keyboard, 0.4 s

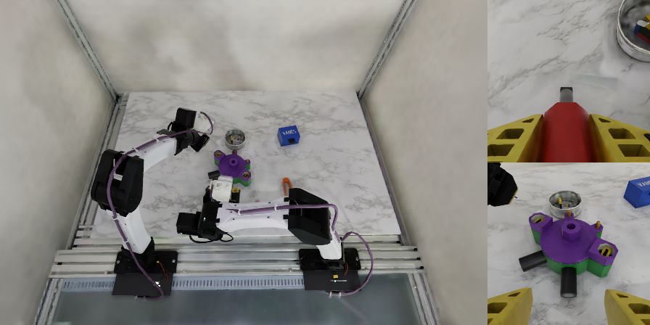R -52 799 370, 12 43 89, 99 0 -13, 51. L -159 851 624, 22 75 63, 76 28 -59, 30. Camera 943, 1 86 51, 100 -1 0

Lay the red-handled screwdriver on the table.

R> r3 L> a40 f36 s20 i5 q10 l11 x30
